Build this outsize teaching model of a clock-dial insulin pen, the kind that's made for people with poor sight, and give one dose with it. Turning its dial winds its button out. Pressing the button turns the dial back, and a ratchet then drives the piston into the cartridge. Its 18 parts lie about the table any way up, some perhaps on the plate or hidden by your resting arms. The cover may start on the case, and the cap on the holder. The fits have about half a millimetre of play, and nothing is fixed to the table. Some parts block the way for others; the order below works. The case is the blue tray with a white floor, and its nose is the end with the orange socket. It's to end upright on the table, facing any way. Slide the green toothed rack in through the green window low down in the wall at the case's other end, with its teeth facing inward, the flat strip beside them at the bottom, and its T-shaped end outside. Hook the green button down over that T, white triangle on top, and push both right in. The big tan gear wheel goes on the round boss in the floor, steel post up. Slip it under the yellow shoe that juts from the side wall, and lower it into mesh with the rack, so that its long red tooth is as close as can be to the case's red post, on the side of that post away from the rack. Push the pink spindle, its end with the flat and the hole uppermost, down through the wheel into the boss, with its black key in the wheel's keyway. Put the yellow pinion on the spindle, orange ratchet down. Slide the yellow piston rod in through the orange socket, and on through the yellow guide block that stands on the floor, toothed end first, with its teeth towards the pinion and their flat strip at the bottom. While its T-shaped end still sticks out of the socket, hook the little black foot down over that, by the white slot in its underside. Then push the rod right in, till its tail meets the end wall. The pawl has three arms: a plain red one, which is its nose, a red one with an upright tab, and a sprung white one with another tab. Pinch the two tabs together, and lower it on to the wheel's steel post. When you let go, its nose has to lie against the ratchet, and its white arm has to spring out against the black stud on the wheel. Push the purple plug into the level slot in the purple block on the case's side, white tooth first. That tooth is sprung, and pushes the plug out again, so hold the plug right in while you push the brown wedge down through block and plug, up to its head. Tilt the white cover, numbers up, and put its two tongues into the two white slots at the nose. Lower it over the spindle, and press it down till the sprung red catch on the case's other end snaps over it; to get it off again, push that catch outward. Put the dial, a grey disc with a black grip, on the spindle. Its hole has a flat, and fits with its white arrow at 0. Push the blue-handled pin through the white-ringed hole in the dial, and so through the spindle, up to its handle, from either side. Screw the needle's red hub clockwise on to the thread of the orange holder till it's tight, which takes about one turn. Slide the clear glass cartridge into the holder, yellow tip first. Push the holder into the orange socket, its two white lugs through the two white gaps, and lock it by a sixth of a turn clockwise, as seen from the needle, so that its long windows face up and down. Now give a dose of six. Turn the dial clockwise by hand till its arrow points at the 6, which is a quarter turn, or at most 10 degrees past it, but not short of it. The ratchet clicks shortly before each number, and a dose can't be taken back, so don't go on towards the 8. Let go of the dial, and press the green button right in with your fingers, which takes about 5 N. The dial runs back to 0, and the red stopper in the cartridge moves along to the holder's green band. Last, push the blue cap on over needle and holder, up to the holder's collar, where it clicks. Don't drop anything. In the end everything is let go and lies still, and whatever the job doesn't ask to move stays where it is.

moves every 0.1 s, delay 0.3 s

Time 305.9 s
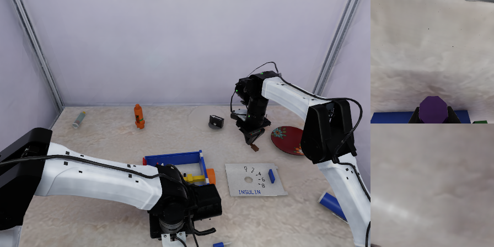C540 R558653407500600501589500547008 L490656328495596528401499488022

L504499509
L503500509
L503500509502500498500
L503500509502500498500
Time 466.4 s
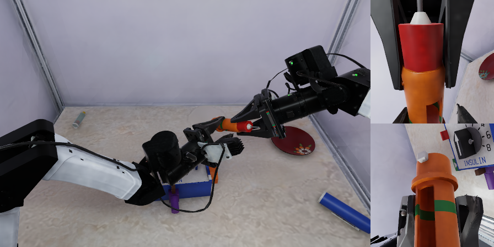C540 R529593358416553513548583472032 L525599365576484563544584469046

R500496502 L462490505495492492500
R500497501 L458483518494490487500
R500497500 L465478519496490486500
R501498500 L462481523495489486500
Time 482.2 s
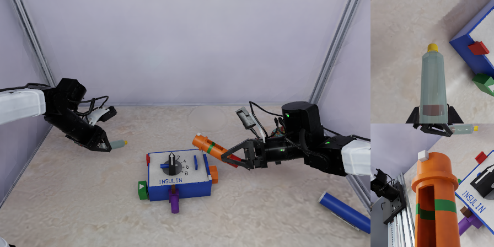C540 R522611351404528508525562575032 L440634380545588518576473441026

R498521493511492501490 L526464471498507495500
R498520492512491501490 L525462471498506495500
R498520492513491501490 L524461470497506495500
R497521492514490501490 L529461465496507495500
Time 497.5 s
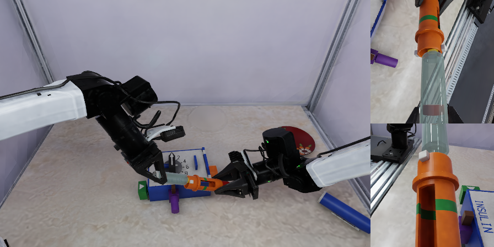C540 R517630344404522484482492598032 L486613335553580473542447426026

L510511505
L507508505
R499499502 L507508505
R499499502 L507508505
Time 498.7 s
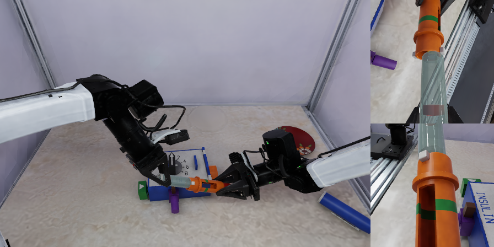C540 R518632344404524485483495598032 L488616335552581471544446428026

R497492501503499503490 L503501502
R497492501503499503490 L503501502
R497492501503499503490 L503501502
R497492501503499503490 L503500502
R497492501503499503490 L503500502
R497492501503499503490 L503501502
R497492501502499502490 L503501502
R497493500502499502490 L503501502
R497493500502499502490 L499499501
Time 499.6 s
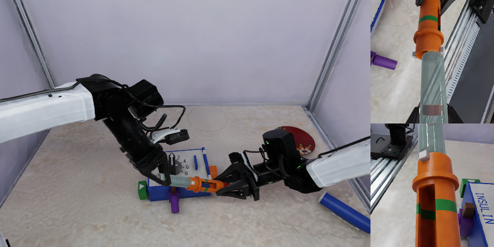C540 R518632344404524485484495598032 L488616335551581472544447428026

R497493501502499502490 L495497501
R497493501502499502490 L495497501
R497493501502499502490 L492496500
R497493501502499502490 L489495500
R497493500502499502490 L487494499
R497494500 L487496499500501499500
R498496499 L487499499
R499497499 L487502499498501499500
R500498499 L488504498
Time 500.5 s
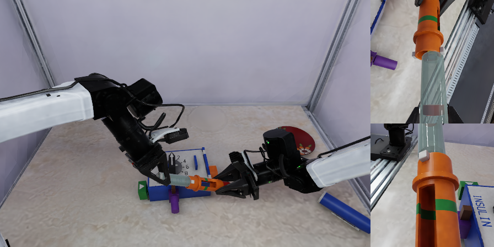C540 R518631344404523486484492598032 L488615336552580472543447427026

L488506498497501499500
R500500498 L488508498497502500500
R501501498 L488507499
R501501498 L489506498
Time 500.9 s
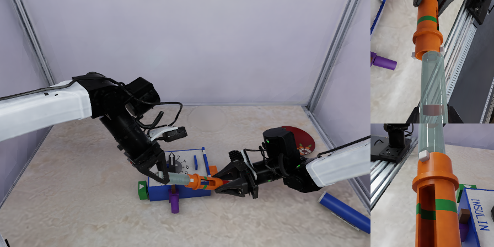C540 R517630345403522486484491598032 L487614336554579471542445428026

R501501498 L489507497
R501501498 L489507497
R501501497 L489507497
R501501498 L490505498
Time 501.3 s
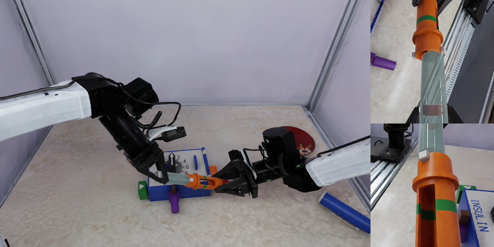C540 R517630345403522486484491598032 L487615336555578470540444428026

R503502500 L492502498
R503502501 L492501498
R503502501 L493501498500499503500
R503502501 L493501498500498503500
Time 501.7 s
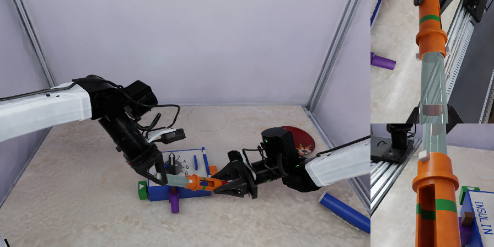C540 R517630344404522484482492598032 L486616336555577468539443428026

R503502501 L494501498500498503500
R503502501 L495501498500499503500
R502502500 L496500499
R502504500
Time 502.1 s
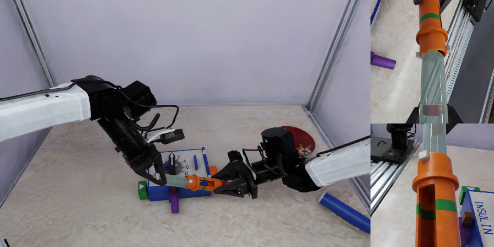C540 R517630344404522484482492598032 L485616336555577468538443428026

R502504500
R502504500
R502504500 L498499500
R502504500 L499497499501499501500
R502504500 L501495498501498502500
R501503500 L502494497501498503500
R501503499 L503493497502497503500
R501503499 L504492497502497502500
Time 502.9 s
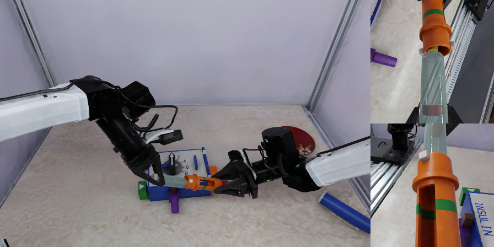C540 R517629344404521484482492598032 L485616336554578469539443428026

R500502500 L504492498502497502500
L504492499502497501500
L504492500
L504492500
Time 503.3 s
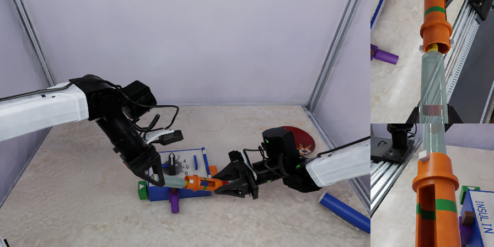C540 R517630344404522484482492598032 L484616335552580471543446428026

L504493501
L504493501
L504493501
L504495500
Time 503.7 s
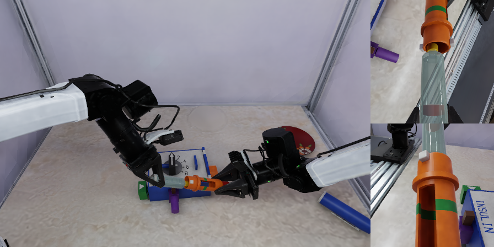C540 R517630344404522484482492598032 L484616335551582472545447428026

L504495500
L504496500501501497500
L504496500501501497500
L504496500500501497500
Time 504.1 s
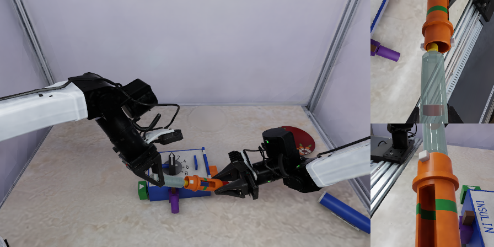C540 R517630344404522484482492598032 L484615335550582473547448429026

L504496500500502497500
L504497500500501497500
L503498500
L502499499
L502500499
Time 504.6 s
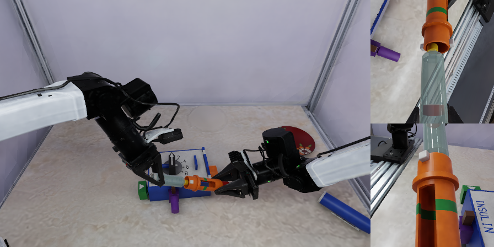C540 R517630344404522484482492598032 L484615335550582473547448429026

L502500499
hold
hold
hold
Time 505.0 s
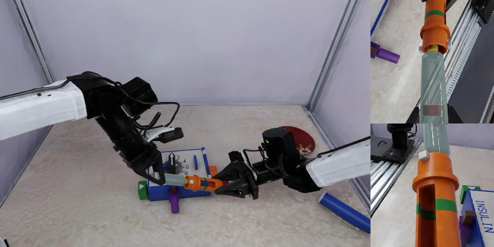C540 R517630344404522484482492598032 L485614335551582473546448428026

L499502499
L498502499
L498502499
L499504500
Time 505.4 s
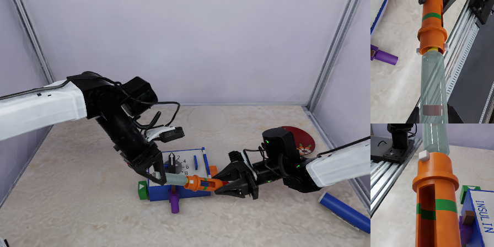C540 R517630344404522484482492598032 L485614335552581473545447428026

L499505501499501500500
L499506501
L500507502
L500507501
L500506501
L500506501
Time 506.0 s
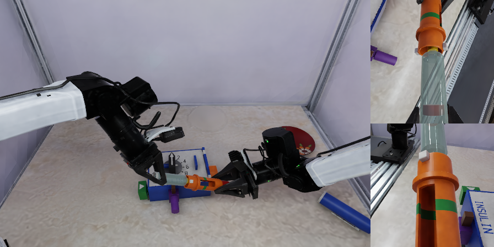C540 R517630344404522484482492598032 L486614335553580473544446428026

L499506501
L499506501
L499505501
L500504501
L500504501
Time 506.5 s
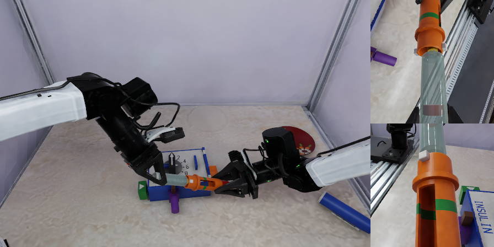C540 R517630344404522484482492598032 L486614335553580472544446428026

L500504501
L500504501
L500503501
L500503501
L500502501
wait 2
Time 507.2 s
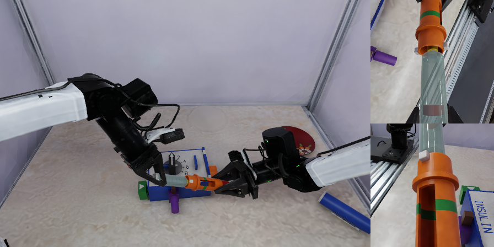C540 R517630344404522484482492598032 L485615335552580472544446428026

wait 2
L500500500
L501500501
hold
L502501502
L502500502
L503500502
L503499502
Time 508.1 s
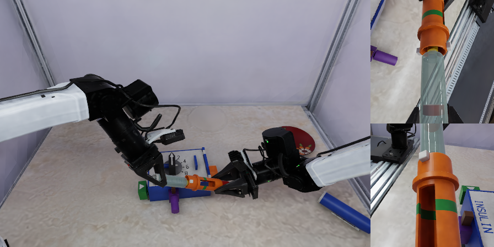C540 R517630344404522484482492598032 L486616335552581471544446428026

L504498501
L505498501
L507498501
L508498502
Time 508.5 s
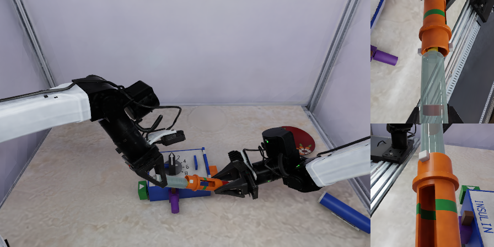C540 R517630344404522484482492598032 L486616335551581471545446429026

L510499503
L509498503
R500497500 L509496503
R500496500 L508495503502500497500
R500496500 L508495503502500497500
R500496500 L509495503502500497500
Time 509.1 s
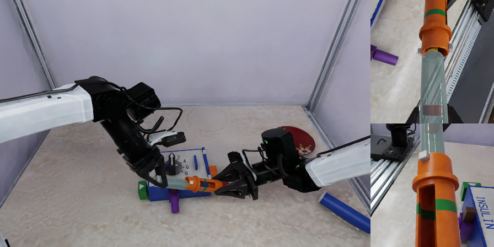C540 R517631344404523484483494598032 L486617335551581470545446429026

R499496500 L508495503502500497500
R500496500 L508495503502500497500
R499496500 L508495503502500497500
R500496500 L508495503502500498500
R499497500 L507496503
R499498499 L506497502
R498498498 L505498500
R498498497 L505498500
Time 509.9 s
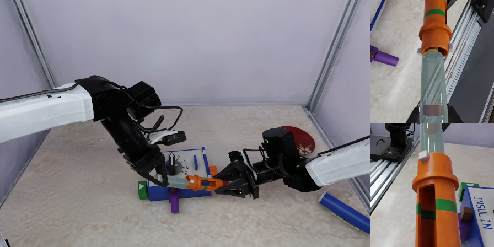C540 R518631345404522485483493598032 L486617336551581471546446429026

R498499497 L505498500
R499498497 L505498500
R499498498 L505498500
R499499498 L505498500
R499499498 L505498500
R499499498 L505498500
R499499498 L505498500
R499499498 L505498500
R499499498 L504497500501501498500
R499499498 L504497500501501497500
R499499498 L503496499501501497500
R499499498 L502496499501502497500
R499499498 L502496499501502497500
R499499498 L502496499501502497500
R499499498 L502496499501501497500
R499499498 L503496499501502497500
R499499498 L503495500501502497500
R500499498 L504494500501502497500
L505494500501502497500
L505495500501502497500
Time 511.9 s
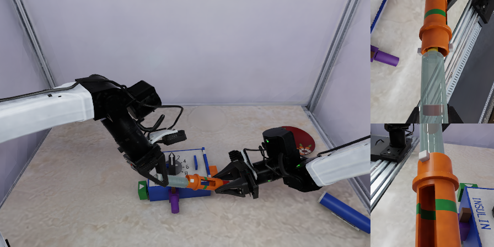C540 R518630345404522485483492598032 L486617336551581471546446430026

L505496501502502497500
L505497501502502497500
R501501499 L505497501502502497500
L505497501502502497500
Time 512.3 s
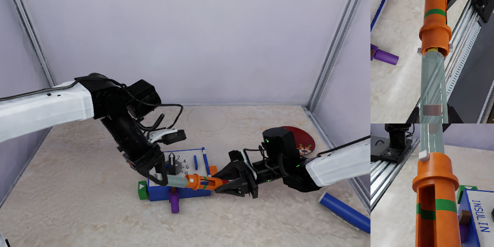C540 R517630345404522485483491598032 L486616336550581471546446430026

L505497501502502497500
L505497501502502497500
L505497501501502497500
L505497501501501497500
L505497501502501497500
L505498501502501497500
L505498501502501497500
L505498501501501497500
L504498501501501497500
L504498501501501497500
L504498501501501497500
L501498501501501497500
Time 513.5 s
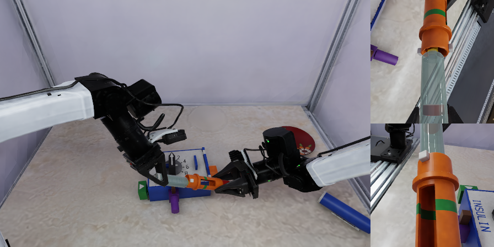C540 R518630344404522485483492598032 L486616335550581471546446430026

L498498500501500497500
L498497499500500500500
L497496498499500503500
R500502500 L492496496497500510500
R501506500 L488495496495499515500
R502509501497501498490 L484494496495498519500
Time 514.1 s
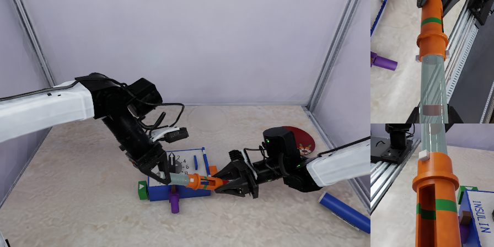C540 R517629344403521485483491598032 L488615336553580472543446428026

R502509501497501497490 L482493496495497520500
R502509501498501497490 L481493495496497521500
R501509500497501497490 L480494494495497522500
R501509500497501497490 L479497494496497519500
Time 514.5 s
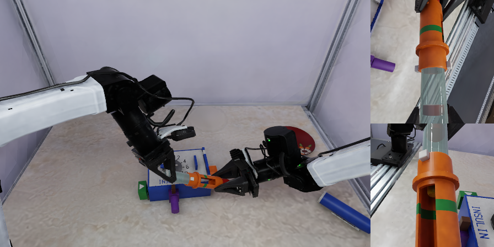C540 R517628344403520485482489598032 L491614337548582469545447428026

R501508500498501498490 L477499494497497516500
R501507500 L477502494498497513500
R500506501 L478502495498497512500
R500505501 L479502495498497511500
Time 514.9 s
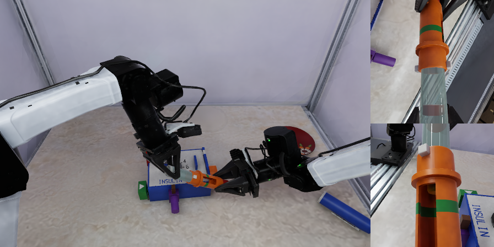C540 R517628344403520485483491598032 L493612337539586467550450429026

R500504501 L481502495498497511500
R500502500 L482501495498497510500
L483501496498497510500
L484501496498497509500
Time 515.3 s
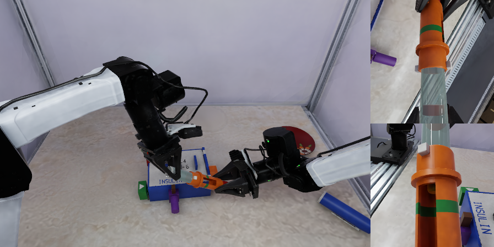C540 R517629344403521484482492598032 L493612337538586467551451429026

L485501496498497508500
L485501495498497508500
L484501496498497508500
L484501496498497508500
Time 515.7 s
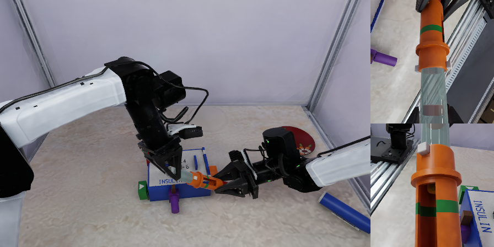C540 R517630344404521485483492598032 L493613337537587467551451429026

L484500496498497508500
L484500496498497507500
L484500496498498507500
L485500495498498507500
L485500495498498507500
L486500495498498506500
R501498500 L486500496498498506500
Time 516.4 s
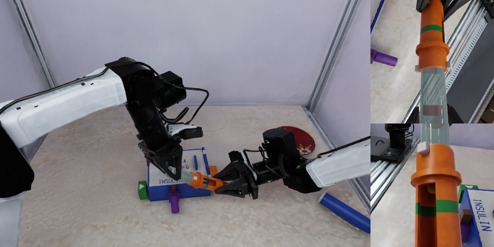C540 R517630344404522485483492598032 L493613337537587467552451429026

R501498500 L488499497499499505500
R501498500 L488499497499499505500
R502498501 L489499497499499505500
R502498501 L489499497499499504500
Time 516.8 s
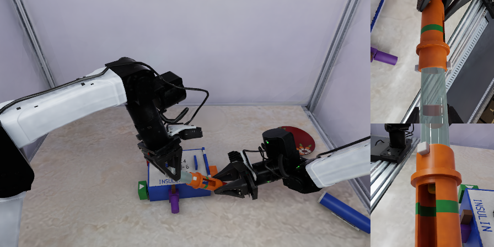C540 R517630344404522486483492598032 L493613337536587467552452430026

R502498501 L491499496499499504500
L491499496499500504500
L491499496499500503500
L491499496499500503500
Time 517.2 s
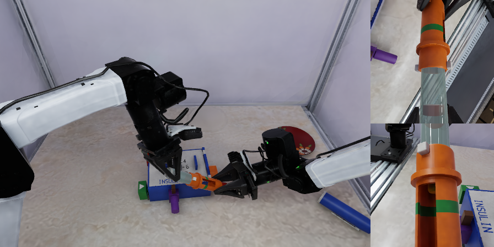C540 R517630344404522485483492598032 L492613337536587467553452430026

L492500497499500503500
L492501497499500503500
R501498501 L496502498
R499494502502500502490 L507505503
R498493502503499502490 L513507505500500496500
R498493502503499502490 L515507506500501495500
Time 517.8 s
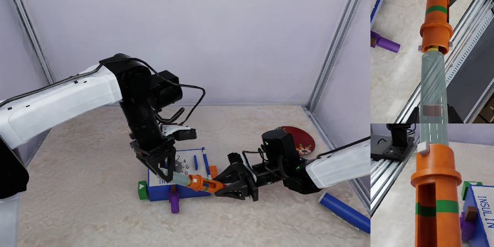C540 R518632343404523485483495598032 L487611335530589467556455430026

R498493502503500502490 L514507506500501495500
R498493502503500502490 L510505505500501494500
R498493502503500502490 L505503504500501494500
R498493502503500502490 L500501503500501494500
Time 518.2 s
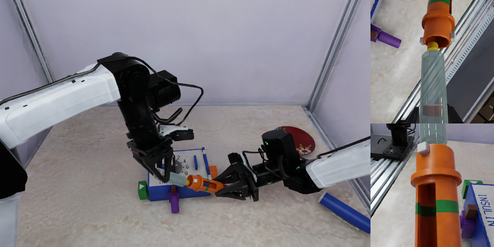C540 R518632343404523484483495598032 L486611334529590467557456431026

R498494502503500502490 L496498502501502495500
R498494502503500502490 L493495501502502496500
R498494502502500502490 L490494500503502497500
R499495501 L488493499503502497500
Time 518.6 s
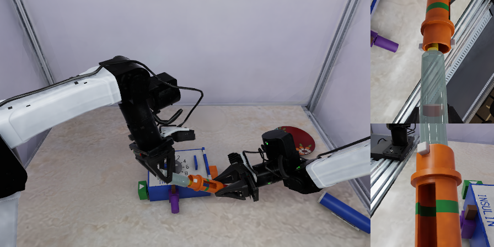C540 R518632343404523485483495598032 L488612335533588465555452432026

R499496501 L487493499503502498500
R499498500 L487494498502502499500
L488496499
L490497499
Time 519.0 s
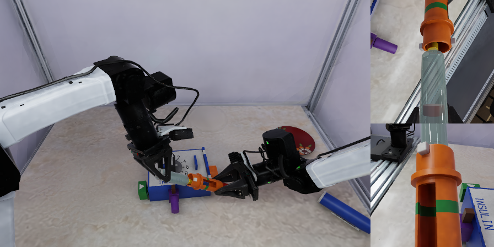C540 R517631344404522485483492598032 L487612335536586465553450432026

L490498499
L491498499
L491498498
L491498498
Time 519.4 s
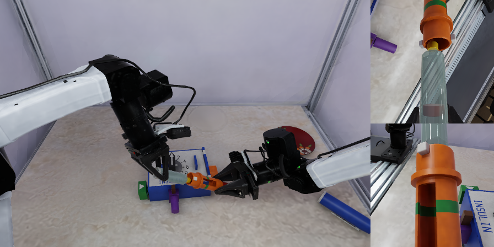C540 R517630344403522485483492598032 L486611335538586465552449431026

L493499499
L496500500
R500502501 L504498501502501497500
R501503501 L508496502502501495500
